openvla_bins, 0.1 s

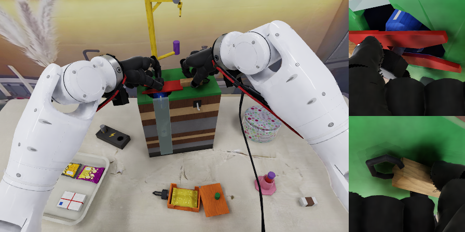R 46 -102 624, -39 68 62, 13 71 -70, 15, tips -26 -131 204, -15 -145 199, -30 -119 117, -5 -123 123, 0 -119 94. L -45 -98 612, 82 31 48, -15 -69 71, 24, tips -3 122 219, 1 150 206, -11 112 130, -3 124 111, 16 121 105. Camera 673, -4 -69 -72

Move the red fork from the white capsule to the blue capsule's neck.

129 128 128 128 128 128 0 128 128 128 128 128 128 128 128 128 128 128 128 128 128 128 128 128 128 128 128 128 0 128 128 128 128 128 128 128 128 128 128 128 128 128 128 128
